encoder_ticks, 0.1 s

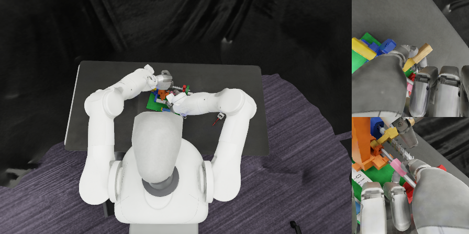R joints 107 -19 -48 95 133 -16 26, 497 -57 83, 87 35 -35, 41 -12 90, 11, tips -35 -89 192, -34 -106 192, -17 -77 100, 3 -78 93, 23 -84 83. L joints 109 -2 -66 61 -141 -37 -7, 575 -16 103, 71 -16 -69, -21 -98 1, 12, tips -41 84 194, -40 105 194, -20 75 101, 1 77 96, 18 80 85. Camera -9 -42 1240, 30 -2 -95, -2 -100 1
3265,1828,1498,3126,3556,1865,2348,11,-35,-89,192,-34,-106,192,-17,-77,100,3,-78,93,23,-84,83,3284,2030,1295,2745,446,1632,1970,12,-41,84,194,-40,105,194,-20,75,101,1,77,96,18,80,85

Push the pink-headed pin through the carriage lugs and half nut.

3269,1826,1499,3137,3559,1868,2356,0,-35,-89,192,-34,-107,192,-17,-77,100,3,-78,93,23,-84,83,3284,2030,1295,2745,446,1632,1970,0,-41,84,194,-40,105,194,-20,75,101,1,77,96,18,80,85
